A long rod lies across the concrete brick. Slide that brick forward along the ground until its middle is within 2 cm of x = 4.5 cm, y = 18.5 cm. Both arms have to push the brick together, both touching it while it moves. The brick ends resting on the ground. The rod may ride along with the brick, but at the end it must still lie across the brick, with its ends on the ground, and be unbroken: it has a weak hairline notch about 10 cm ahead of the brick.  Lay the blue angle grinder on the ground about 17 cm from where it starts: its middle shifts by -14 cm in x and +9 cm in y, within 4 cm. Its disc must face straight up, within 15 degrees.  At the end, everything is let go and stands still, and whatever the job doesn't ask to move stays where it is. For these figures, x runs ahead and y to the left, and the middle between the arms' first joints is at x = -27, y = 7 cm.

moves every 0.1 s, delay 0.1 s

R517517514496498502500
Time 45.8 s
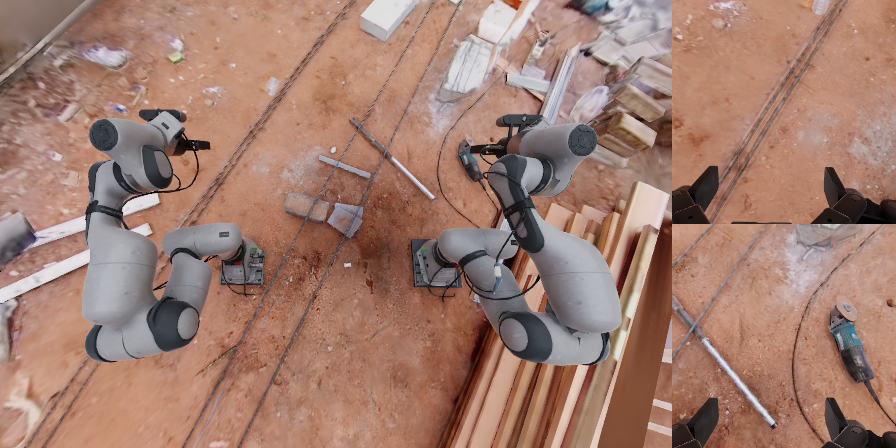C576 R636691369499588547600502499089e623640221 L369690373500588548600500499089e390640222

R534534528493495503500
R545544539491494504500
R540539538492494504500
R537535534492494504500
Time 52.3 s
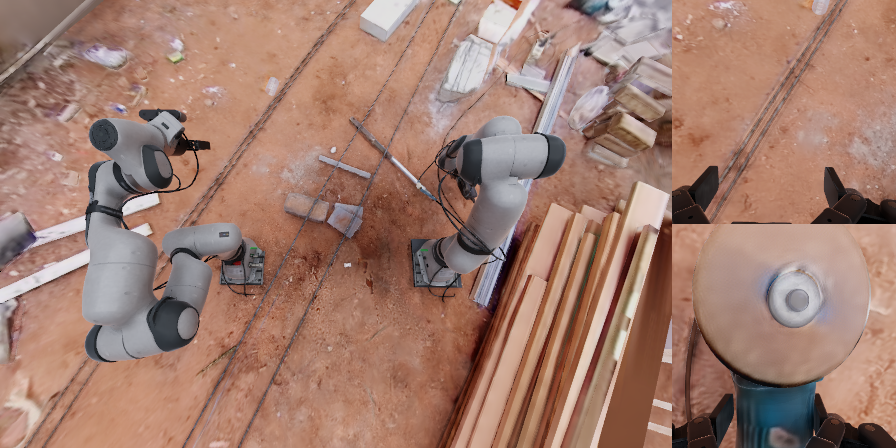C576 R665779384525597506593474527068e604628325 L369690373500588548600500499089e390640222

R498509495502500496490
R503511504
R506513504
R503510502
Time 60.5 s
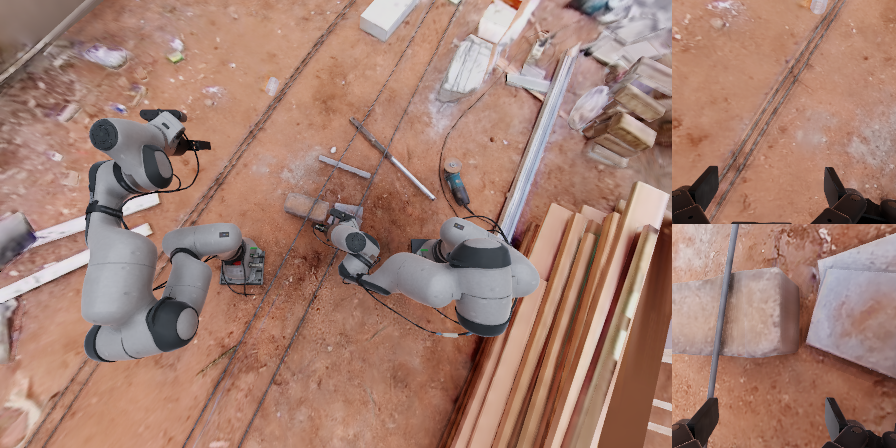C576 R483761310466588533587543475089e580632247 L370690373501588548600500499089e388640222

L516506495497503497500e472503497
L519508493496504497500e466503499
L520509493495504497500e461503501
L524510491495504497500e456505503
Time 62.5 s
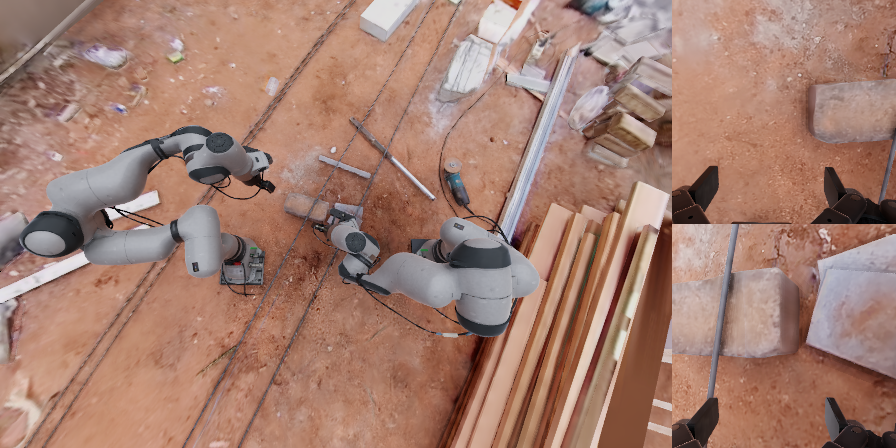C576 R483761310466588533587543475089e580632247 L420731345500600503593501463089e313655291

L519528483501506507500e511516567
L518527483502506507500e517516563
L516526484503505507500e522515558
L516524483504505507500e527513555
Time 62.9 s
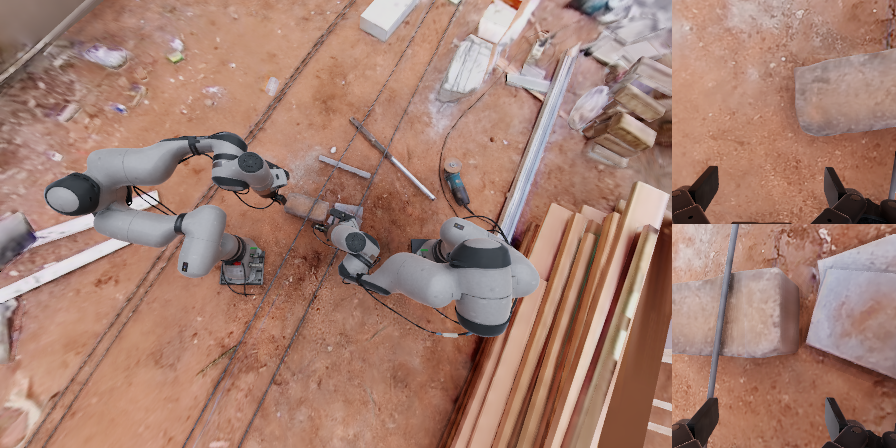C576 R483761310466588533587543475089e580632247 L427742338489599505588512454089e318660317

L516523483504505505500e529513550
L513521485504505504500e529513542
L511519487504505504500e528513535
L509517487505504504500e528510531
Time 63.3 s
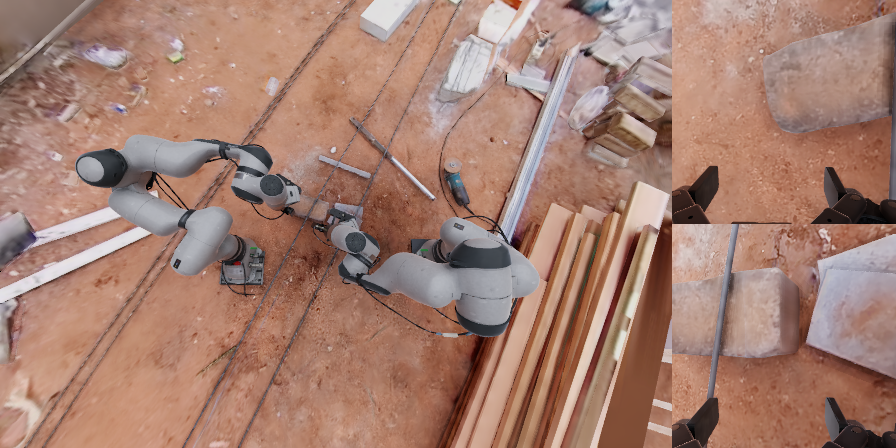C576 R483761310466588533587543475089e580632247 L434751331482598512583522448089e329665337

L509514488505503503500e527509527
L508512490504503502500e523509521
L505509494502502501500e515508514
L503507496501501500500e509506508
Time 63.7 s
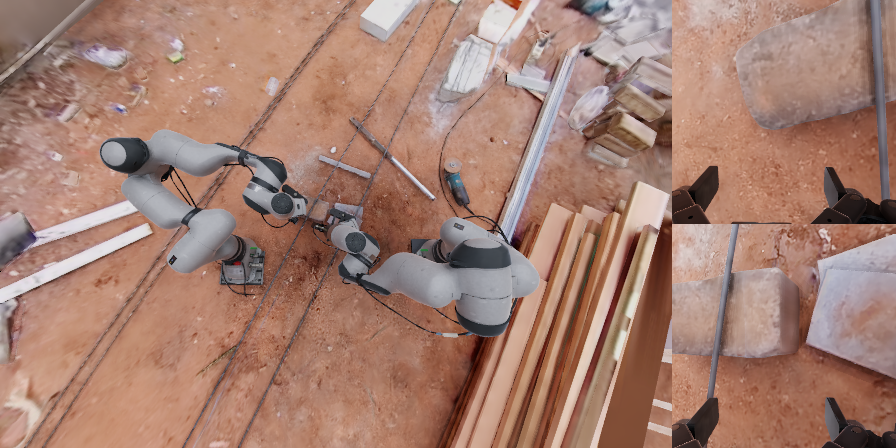C576 R483761310466588533587543475089e580632247 L437757326479596519579528446089e340667347

L501504498501501500500e505504505
Le503502503
hold
hold
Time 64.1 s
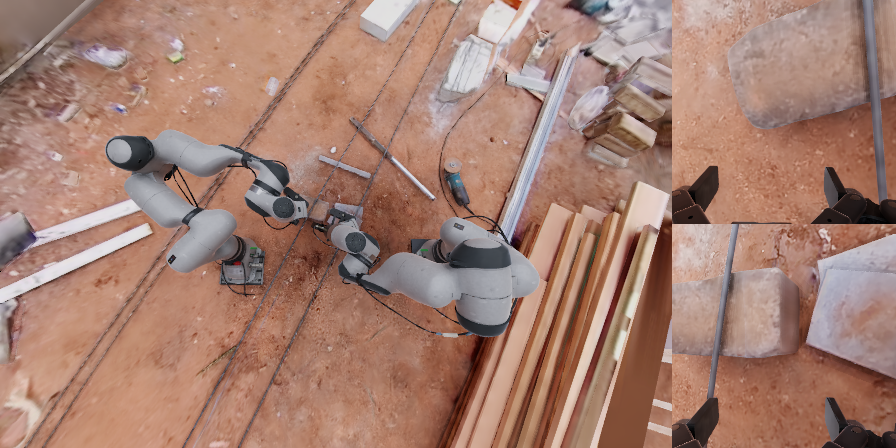C576 R483761310466588533587543475089e580632247 L438758325479596520578529445089e342668349

hold
hold
hold
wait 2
R496507502499501501460 L498508502501501500460
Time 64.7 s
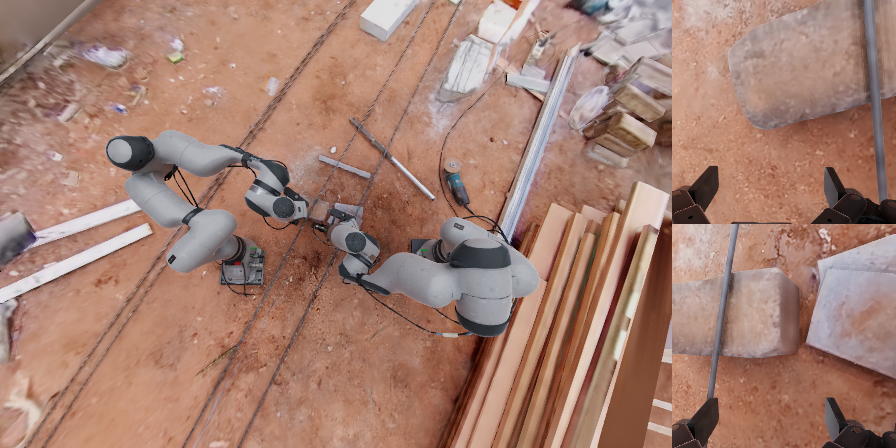C576 R483761310466588533587543475089e580633248 L438758325479596520578529445089e342669349

R491515503499501501460 L495516504502502499460
R488519506500501501460 L494522504503502498460
R489519506500501501460 L494521505503502497460
R490519504500500501460 L494521506504502497460
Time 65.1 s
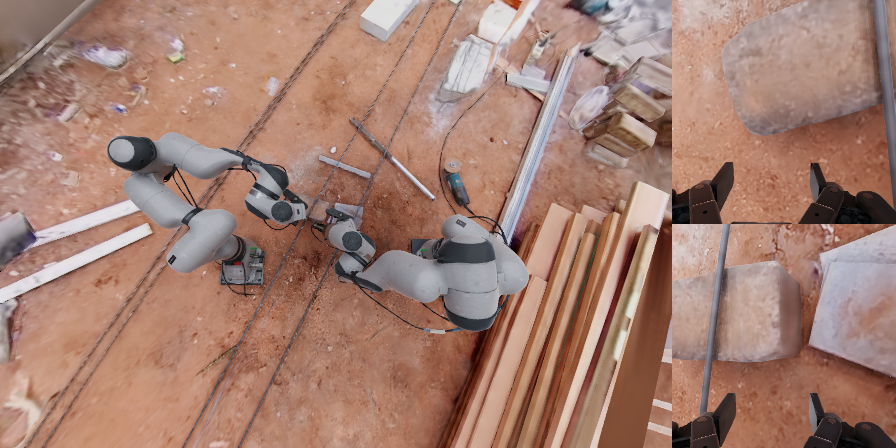C576 R480767311466588533586544473060e574636250 L436765326481595524577530444064e340670349

R491520507500500500460 L495522505504502497465
R490520509500500500460 L496523505504502497474
R490519507500500501465 L496522505503502497484
R491517507500500501476 L496521506503501497493
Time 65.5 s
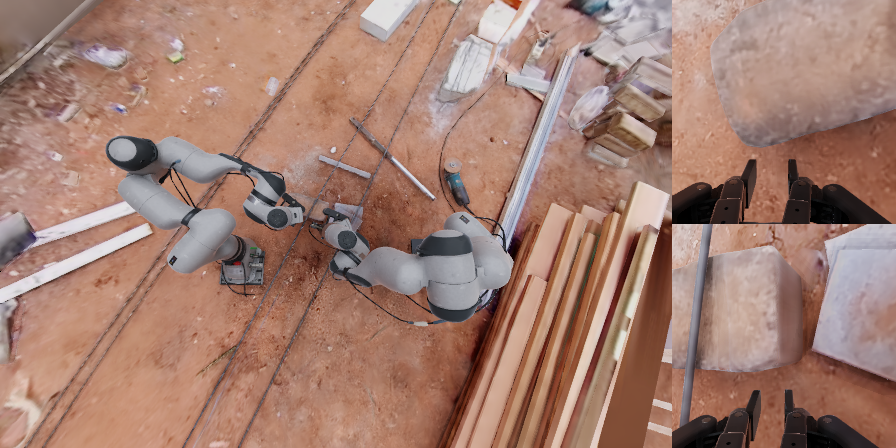C576 R477775314466588533586543473019e566641254 L434774329485594530577530444027e338669347

R492517507500500500486 L496520506503501497500
R493513506 L498516506503501497500
R495510506 L500512506502501498500
R497504504 L500506504e505491499
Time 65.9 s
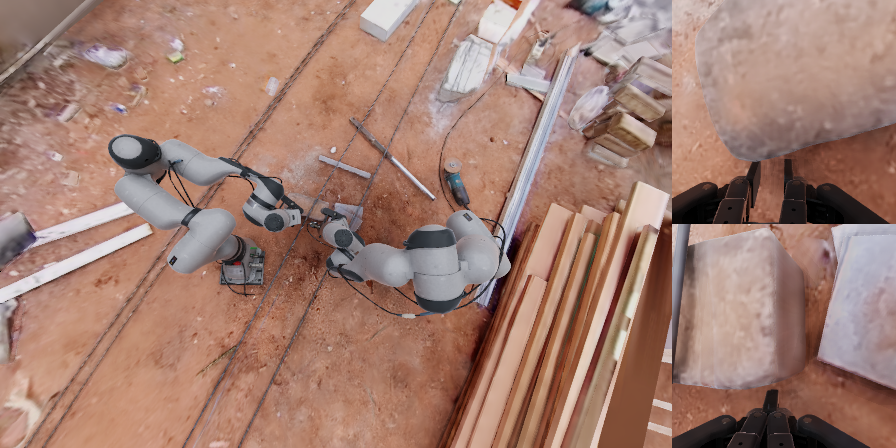C576 R475782318466588534586543473000e560645258 L433781332490593535577529444024e338668346

R497500501 L500502501e505491500
R498498498
hold
hold
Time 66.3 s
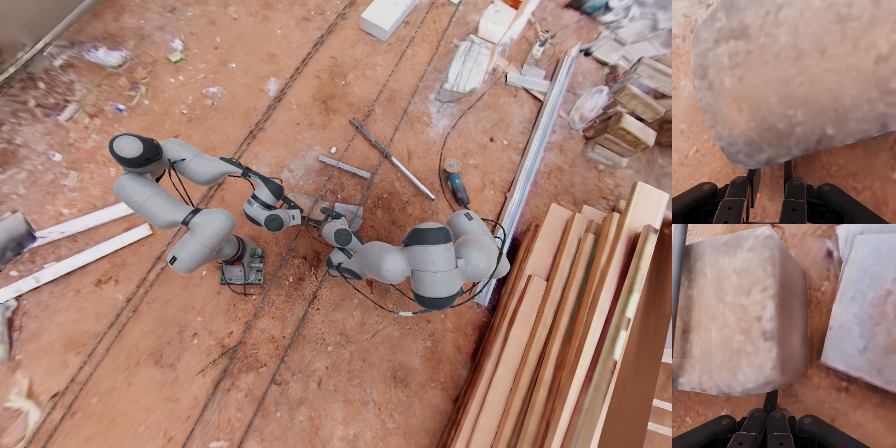C576 R474783318466588533586543473000e559646259 L433782332490593535577529444024e339667347

hold
hold
hold
hold
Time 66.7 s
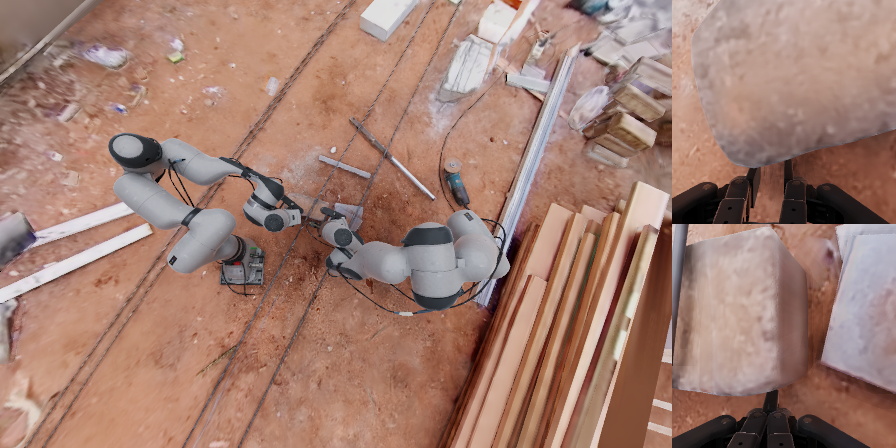C576 R474782318466588533586544473000e559646260 L433782332490593535577530444024e339667346

hold
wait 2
R501501503 L502501502
R502501506 L504501505
R503499509 L506498507
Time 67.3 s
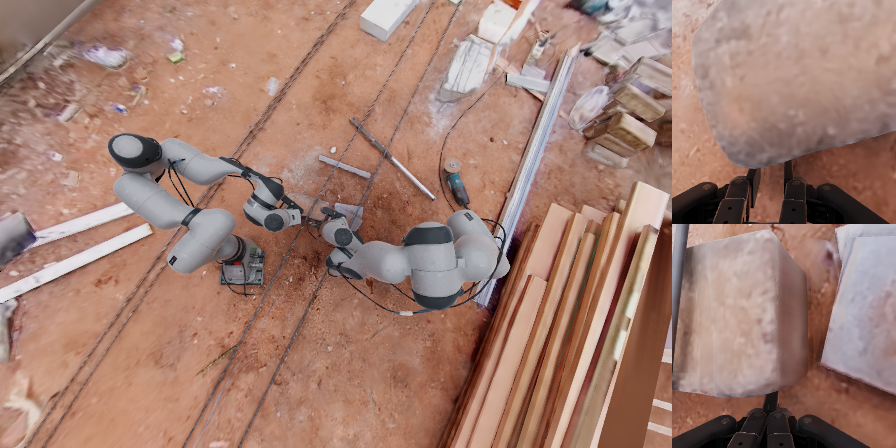C576 R474782319466588534586544473000e559645260 L433782332490593535577529444024e339667346

R503497510 L506496507
R503495511 L508494509
R505493515 L510491512e503493499
R506492516 L511489513e502492497
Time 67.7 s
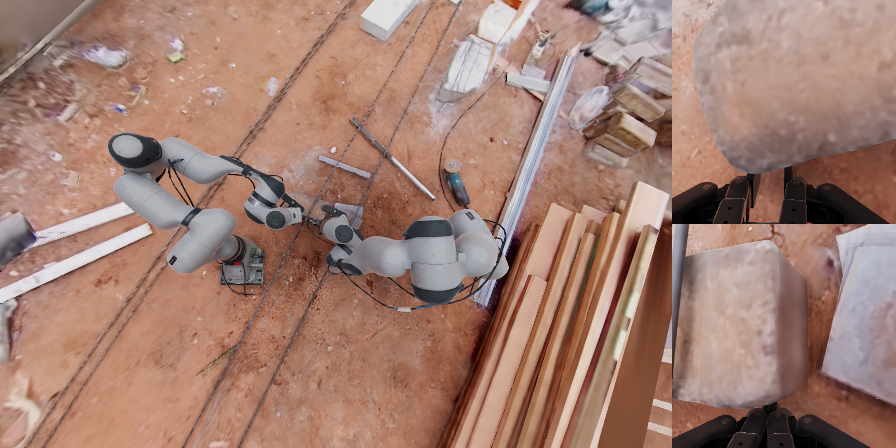C576 R475782320466588532586543473000e559644263 L433781333488594533577530444024e339666346

R506492516 L511490514502502498500
R506491518e503494505 L511490514502502498500e499495497
R507489518501502500500 L512488516502502498500e498494496
R507488520502503501500e505494503 L511490513502502498500
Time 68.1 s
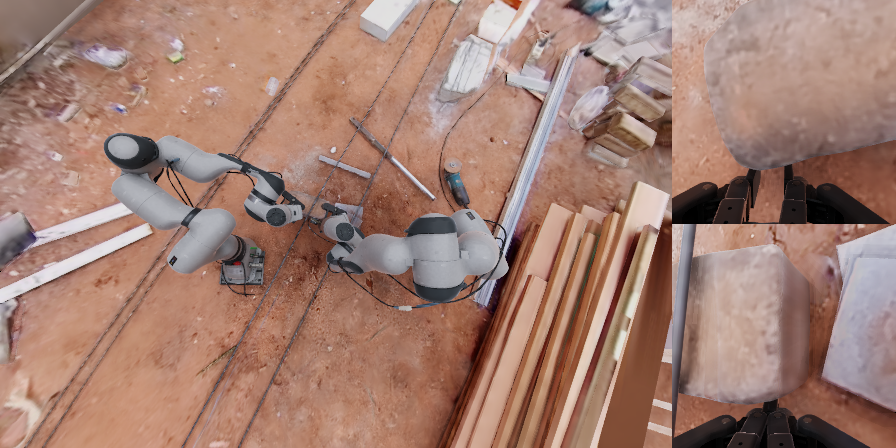C576 R475780321466588532586543473000e560642265 L434779336488594533577530443024e339664345

R508489519 L512490512502502498500
R506492516 L510492512
R505494515 L509491513501502499500
R505493516501502500500 L510490514501503499500
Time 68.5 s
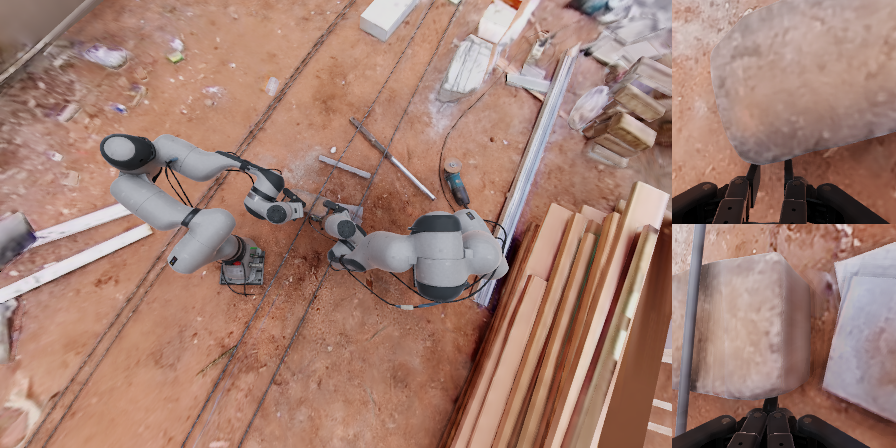C576 R477778324466588532585543472000e562641265 L436777338489593534576530442024e338663344

R505493516 L510490514501502498500
R506493516502502500500 L510492514502502498500e500496497
R506492516502502500500 L510492515502502498500e501495498
R506491516502502500500 L510491514502502499500
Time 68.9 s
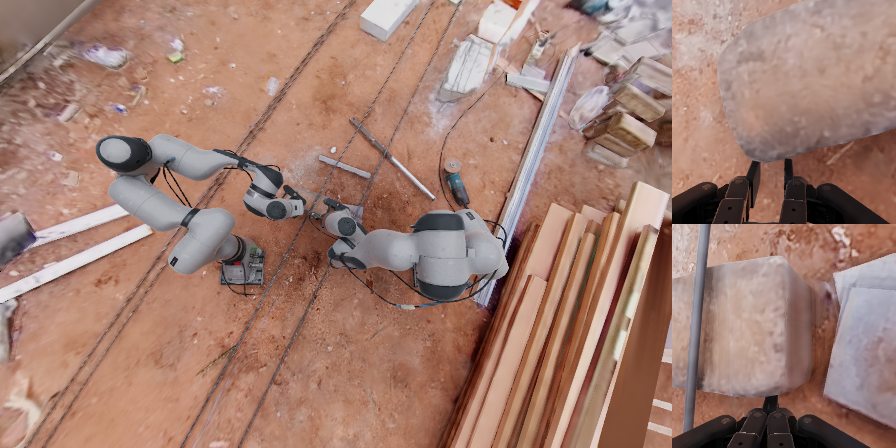C576 R478776326467588533585543470000e563639266 L437774340490594534575529441024e337662343

R506491516 L510491515
R506491516502502501500 L510491515
R506491515 L510493514502502498500
R506491515 L511494515502503498500
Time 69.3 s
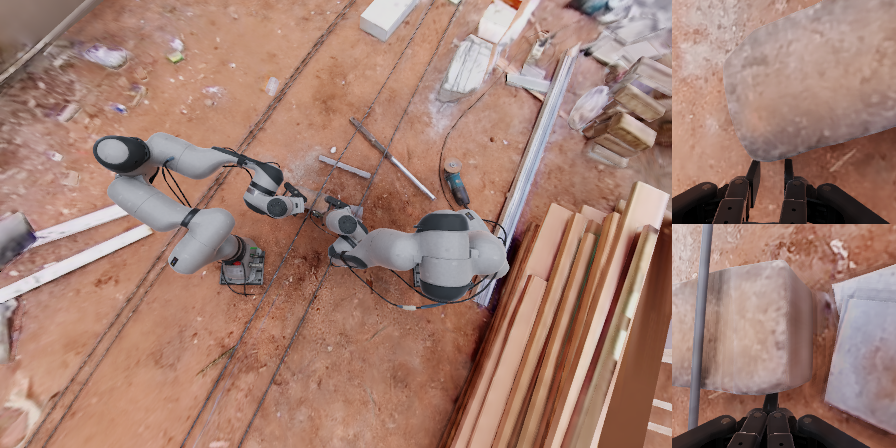C576 R479774328467588533585543469000e564638265 L438772343490593534574530440024e337660342

R506492515502502500500 L511493515501502498500
R507489520502503500500e503498498 L511493514501502498500
R508489520 L512492515501502498500
R508491522502503500500 L514493517502503498500
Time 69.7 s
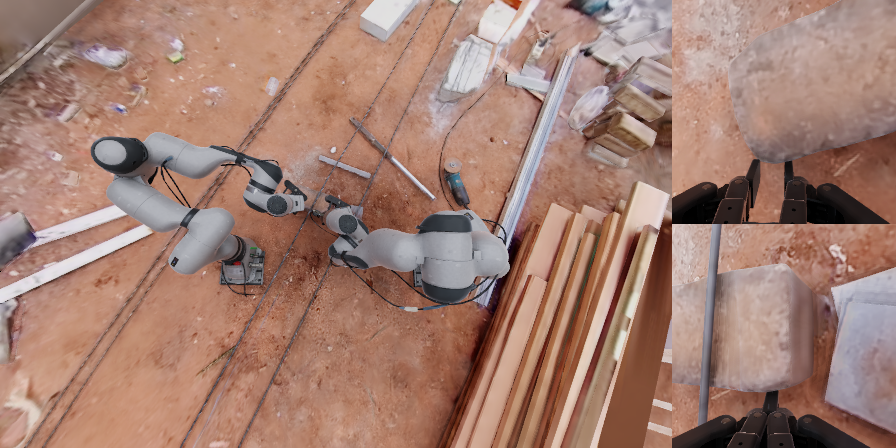C576 R479772327467588533584544468000e565637265 L438771344490594534573530439024e336660341

R510491526502503500500e502498501 L515492519502502498500
R507493519 L515491518503503497500e503497500
R508491523503503500500e501501494 L513491516502502497500e502496499
R504490512e503500490 L509492512
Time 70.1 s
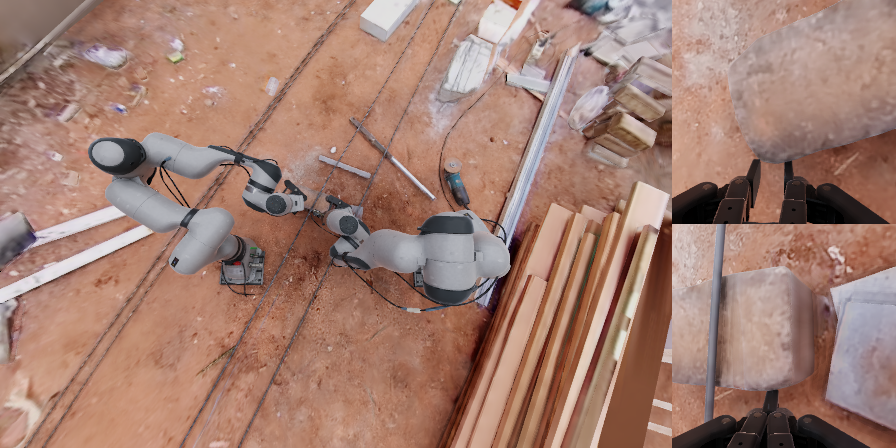C576 R479771328467588534583544467000e566637263 L438770345491594534573530438024e336659340

R502496503e501504485 L504494505502501498500
R500497499 L502492507503500498500
R497499494 L500490504
R497498495 L499490502
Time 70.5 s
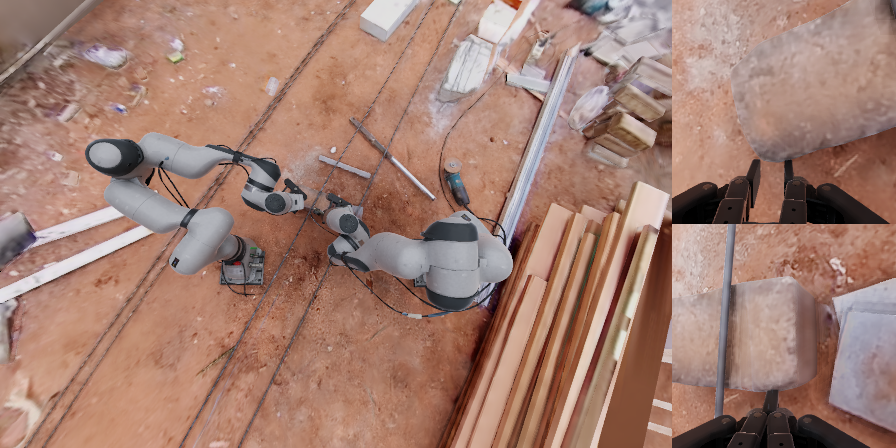C576 R480768329467588535583544467000e567637260 L439768345492594535573529438024e335659339

R497498494 L497494499
R497498495 L496499496
R499499498 L498500498e499498497
Le500498498
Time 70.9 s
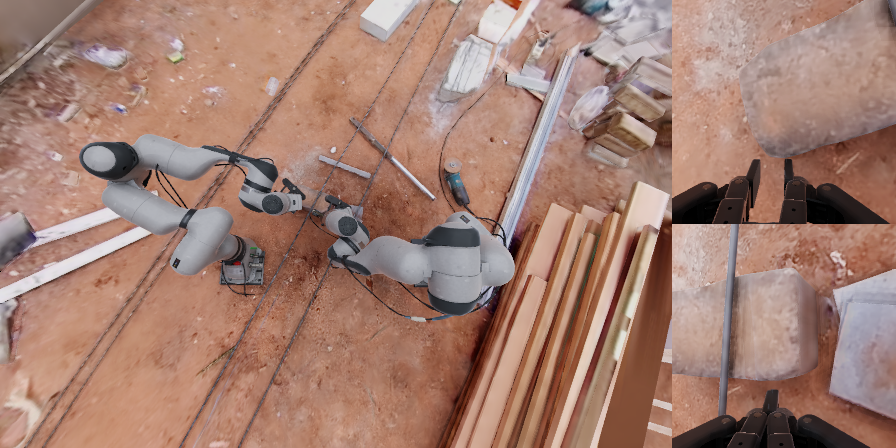C576 R479767327467588535583544467000e568637258 L438766345493593536573529438024e333658337

hold
hold
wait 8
R496506500 L497506497
R492510500 L494511494
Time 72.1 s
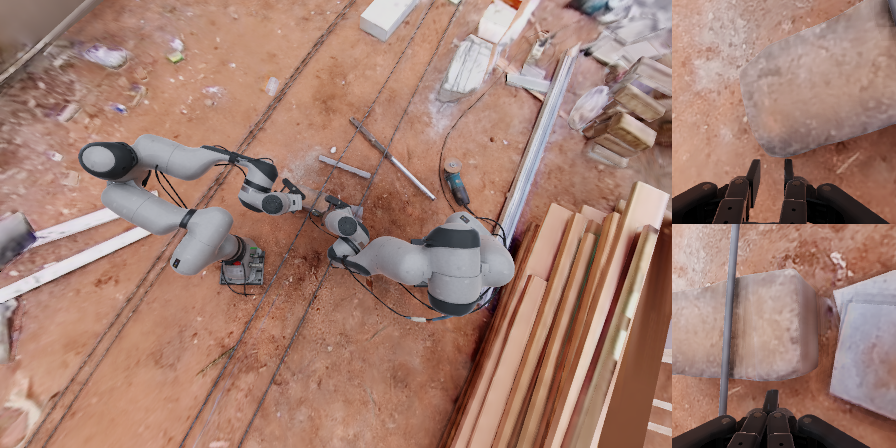C576 R479768327468588536583544467000e567638257 L438766345493593536573529438024e333658337

R493519501 L496520496
R497523501500499500500 L500525499501499499500
R500525501 L502528501
R498524501500498500500 L503527501500499500500
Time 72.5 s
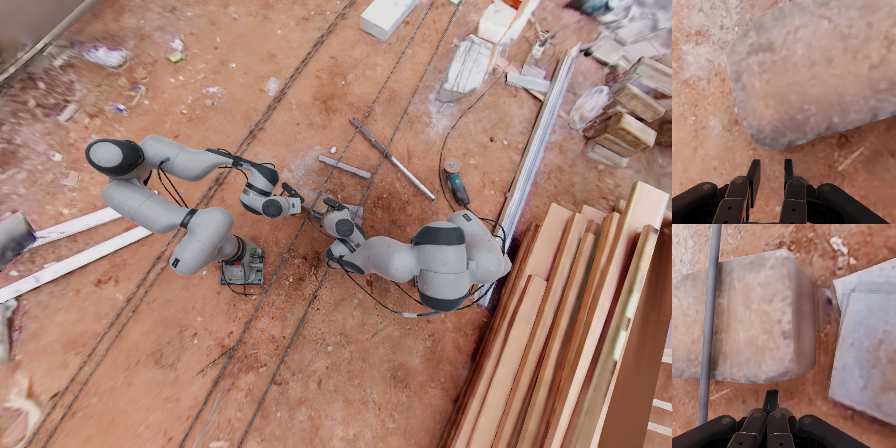C576 R477776327468588536584543467000e562642260 L436775343492593535574529439024e335659339

R498518501 L503520502
R499513502 L503514503e514497508
R500504504 L504506505e510494504
R501499506 L505501507
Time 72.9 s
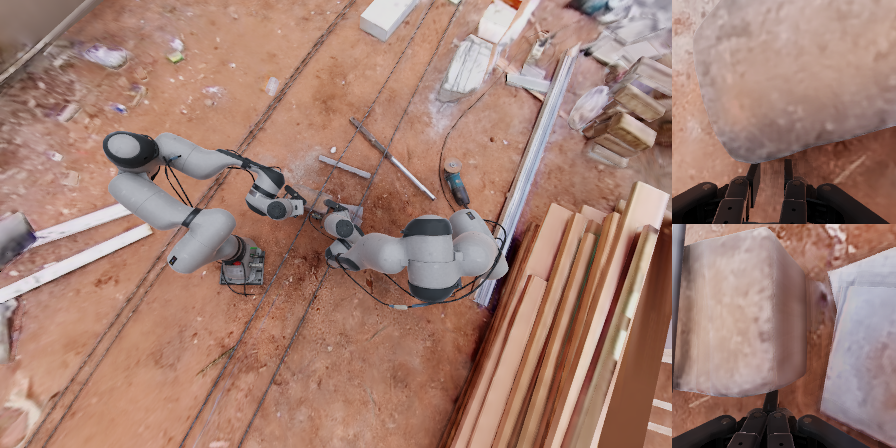C576 R477783328468588535585543469000e558645265 L437782343492593535574529440024e340660344

R503496509 L507497508
R503495509 L506495507
R504494511 L508493509
R506491515 L510490511
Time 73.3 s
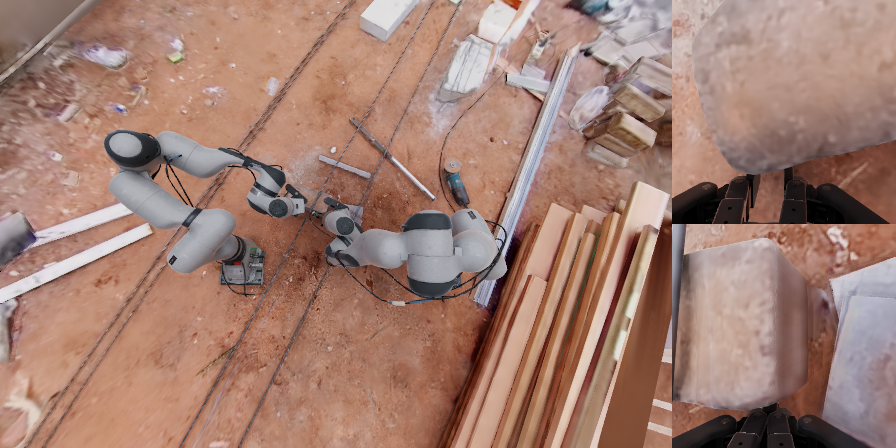C576 R478783329468588534585543469000e558644268 L437782345491594534574529440024e342659345

R507489516 L511488513502502499500
R508489515502502500500 L511487514502503498500
R507491514502504501500 L512486515502504498500e500491494
R507490514502504501500 L512486516502504498500e500490494
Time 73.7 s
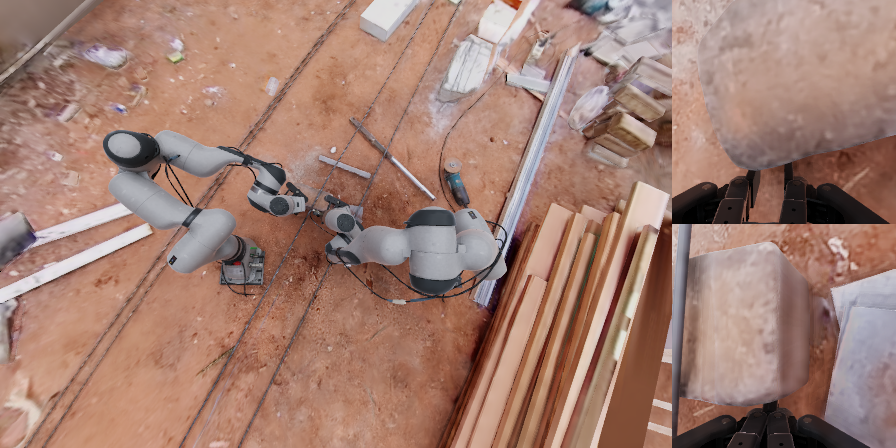C576 R478781331468589533585542468000e559643269 L438780347490594534574529439024e342659344

R506487516502505501500e504496495 L512489513502504498500
R507486514502504500500 L512489512502504498500
R507491512502503500500 L512489512501504498500
R506492512 L513488513501504498500
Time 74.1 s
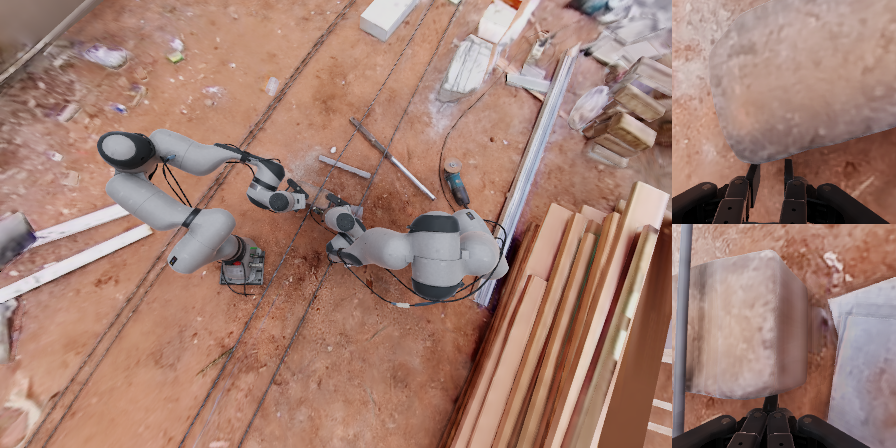C576 R479778333470588536583543464000e561642266 L439777350491594534571530436024e341656343

R506491512501503500500 L513489513502504498500
R507489511501503500500 L513489513502503498500
R507489510501503500500 L512489512502503498500
R506490511501503501500 L512488513502504498500
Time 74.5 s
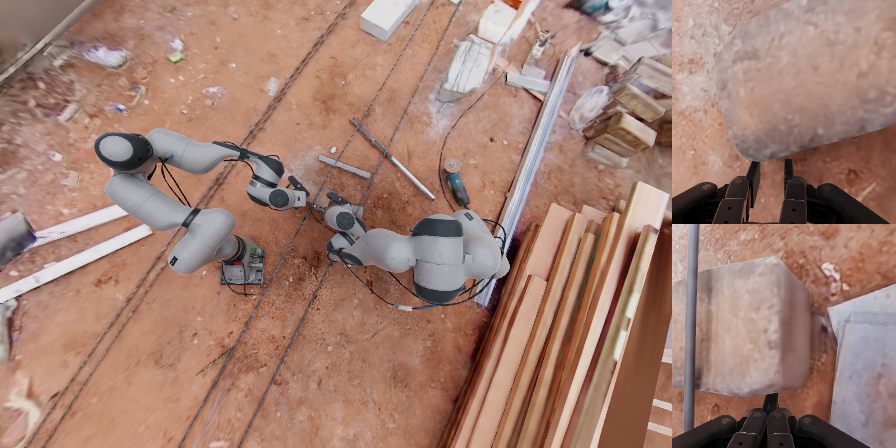C576 R480776335471588537582543462000e562641263 L441775352492594534569530434024e340656342

R506492511 L512488513502504497500
R507491511501503500500 L512487513501504497500
R504490506e504499488 L508487508501503498500e498492493
R501489500 L505488504e498491492
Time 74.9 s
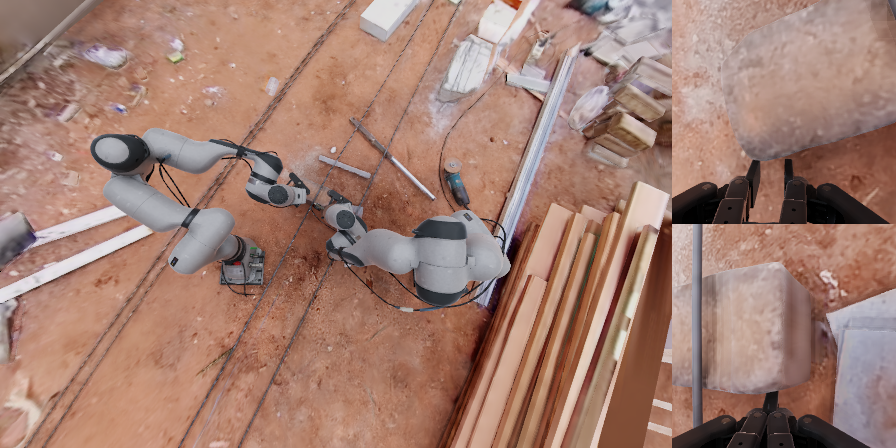C576 R481773336472588537581543459000e563641262 L442772355494594535567529432024e339655340

R499493496 L501491499
R498497493 L496495495
R498498494 L493497496
R497497495 L494496497
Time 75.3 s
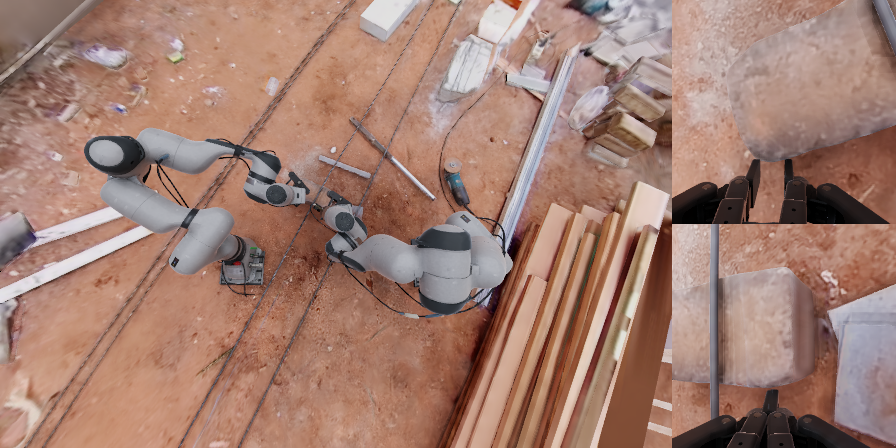C576 R480770334472588539580544459000e565641256 L442769354496593536567529431024e338653338

R497497494 L495497495
R498497494 L496496495
R499497495 L496496496
L497497499
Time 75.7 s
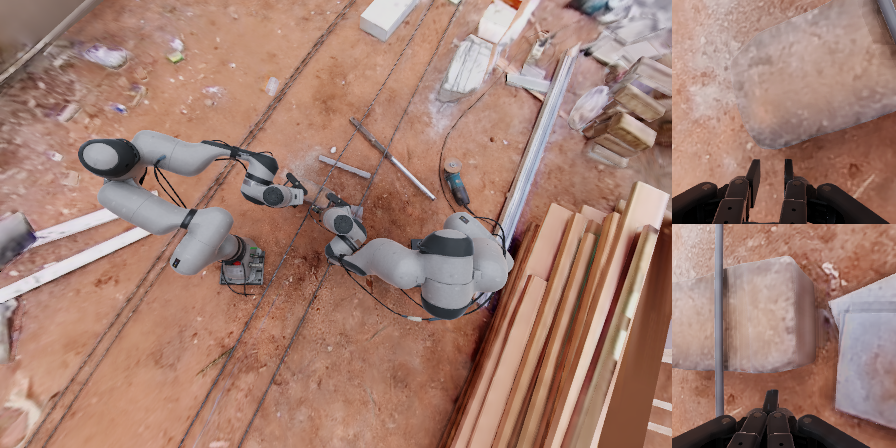C576 R479769331472588539580544459000e566641254 L440768353496593536567529431024e336653336

R501498501 L499498500
R501498501
hold
R500500500 L500500500
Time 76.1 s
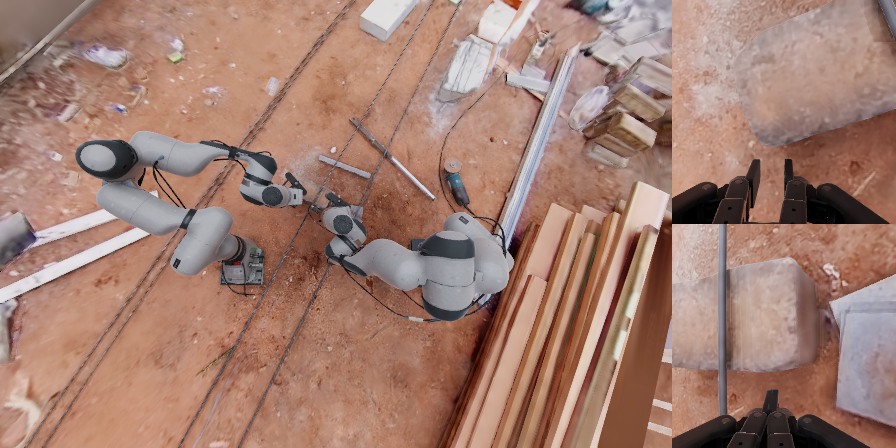C576 R479768331472588539580544459000e566641253 L440767353496593536567529431024e335653335

R500500500
hold
hold
hold
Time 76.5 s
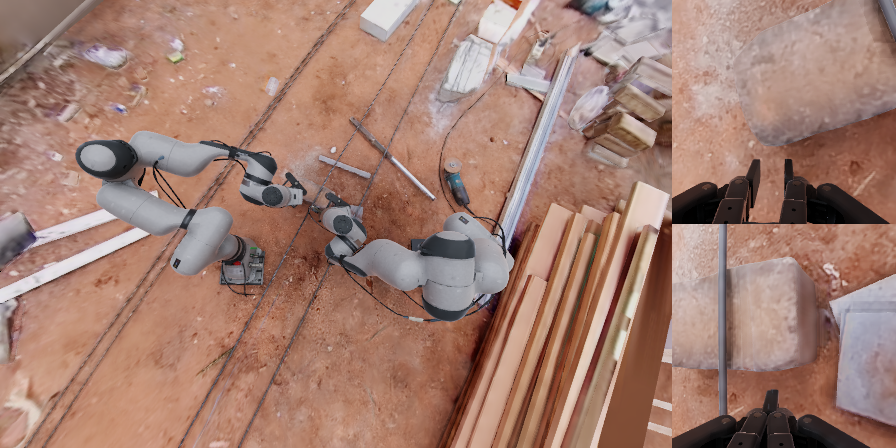C576 R479768331472588539580544459000e566641254 L440767353496593536566529431024e335653335

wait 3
R494506506 L498506504
R488510513 L495510509
R490518512 L497519508500501500500
R496523504 L500523503500502499500
R500525497501499501500 L502526499
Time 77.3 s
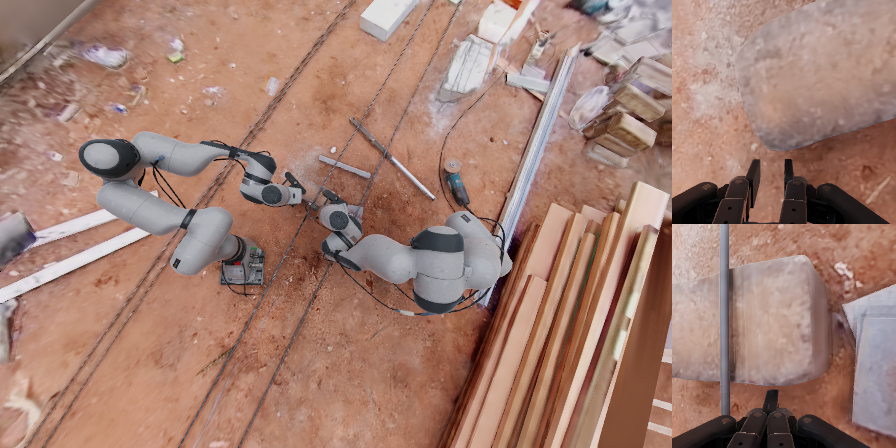C576 R476773335473588538580543459000e561644257 L438772355496593535566529430024e335654336

R499524499 L502525501501502499500
R499518503 L502519503
R499512503 L503513502
R501505504 L505505504e510498506
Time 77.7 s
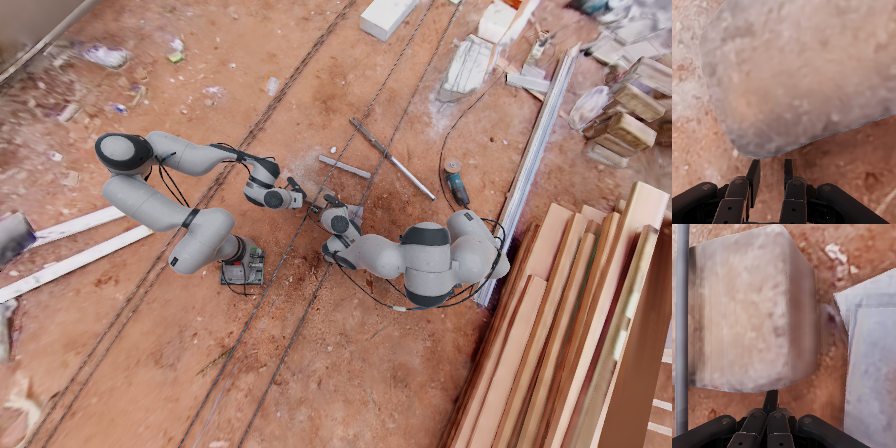C576 R476782335472588539580544459000e557648261 L438782355497593536564529429024e339656341

R503502507 L507501505e510497505
R504499510 L507498507
R505497509 L507496506
R506495510 L509494507
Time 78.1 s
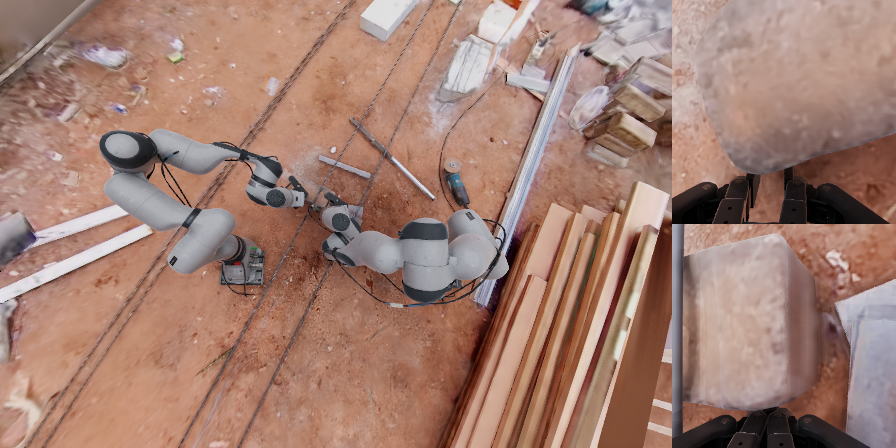C576 R477782337472588538580544459000e556648264 L440782356497593536564529429024e341656342

R508493514 L511492508
R509491514 L512491507
R511491514 L513490506
R511491513 L514489505
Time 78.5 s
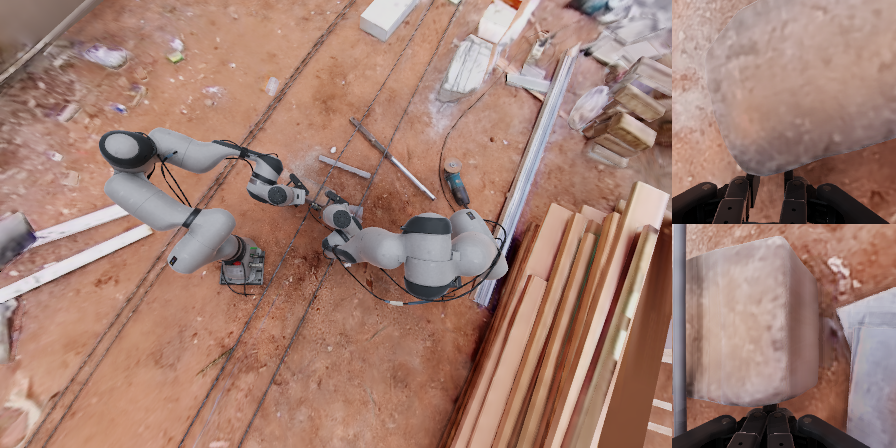C576 R478780338471588537580543459000e557646266 L441780358496593535565529430024e341656342

R512491513 L515488505
R512491513 L515488505
R511491512 L515489505
R513488515e507491504 L516489507e508494501
